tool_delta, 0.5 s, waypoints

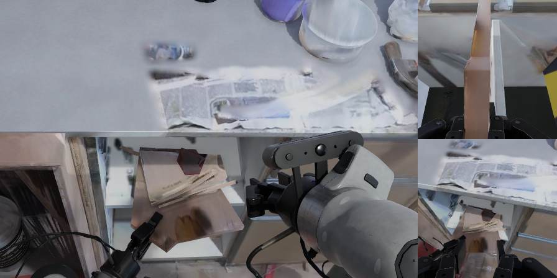R 174 640 344, -19 74 64, 96 0 28, 43. L 10 1077 458, 52 3 86, -2 100 -2, 23. Camera 696, 11 83 54, 99 -13 0

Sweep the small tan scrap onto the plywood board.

R500499500500500500499 L479510522503498499477
